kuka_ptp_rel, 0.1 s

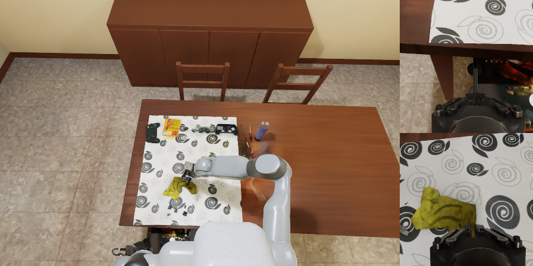R joints 29 80 -100 83 86 -24 -10, 448 141 23, 5 44 -90, 99 -11 0, 9. L joints 129 -64 -45 -117 -30 23 5, 120 318 -70, 50 -13 -86, -2 -99 13, 6. Camera 60 28 1347, 47 1 -89, 2 -100 0

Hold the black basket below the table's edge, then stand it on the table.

R: PTP_REL {A1 0.10, A2 -0.06, A3 0.02, A4 0.85, A5 0.16, A6 -0.09, A7 0.55}
R: GRIP(0.0)
L: GRIP(0.0)
